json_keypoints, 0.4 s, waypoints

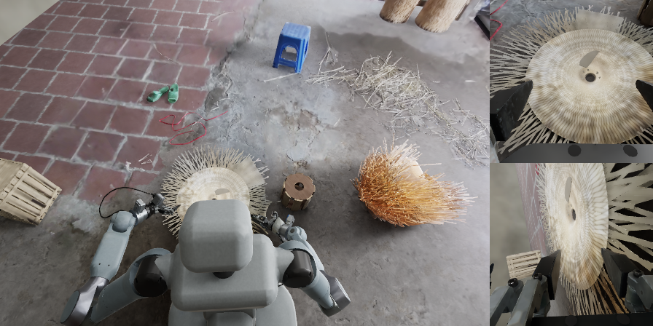R 366 -124 129, 52 74 -42, -23 -35 -91, 45. L 430 291 297, 59 -59 -56, -71 -71 0, 101. Camera -136 -48 1554, 52 -3 -85, -5 -100 1
{"right": {"points": [302.9, -213.4, 179.0, 373.0, -112.7, 158.7, 358.0, -135.4, 99.2]}, "left": {"points": [359.2, 361.4, 364.1, 386.6, 248.0, 297.3, 472.6, 333.7, 297.4]}}

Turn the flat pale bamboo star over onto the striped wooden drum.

{"right": {"points": [308.4, -203.5, 93.7, 379.7, -101.7, 87.7, 368.2, -118.6, 25.2]}, "left": {"points": [359.3, 361.4, 364.3, 386.7, 248.0, 297.5, 472.7, 333.7, 297.6]}}
